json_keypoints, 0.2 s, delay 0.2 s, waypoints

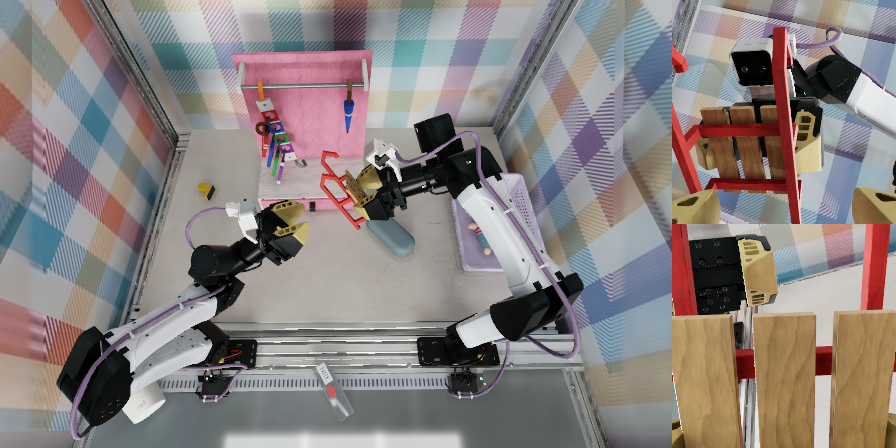R 236 -47 367, -6 92 -39, 96 -5 -27, 65. L 187 65 373, 31 -84 45, -94 -18 31, 52. Camera -161 1 954, 50 0 -87, -1 -100 -1
{"right": {"points": [243.9, -157.1, 414.3, 195.5, -44.8, 378.8, 277.3, -49.2, 355.5]}, "left": {"points": [149.8, 165.3, 318.2, 153.1, 58.6, 383.7, 220.2, 71.4, 361.8]}}

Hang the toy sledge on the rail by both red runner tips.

{"right": {"points": [241.3, -150.8, 420.0, 208.2, -39.5, 382.6, 251.0, -39.1, 371.9]}, "left": {"points": [150.3, 162.8, 325.9, 150.5, 57.8, 393.9, 217.5, 69.6, 375.3]}}
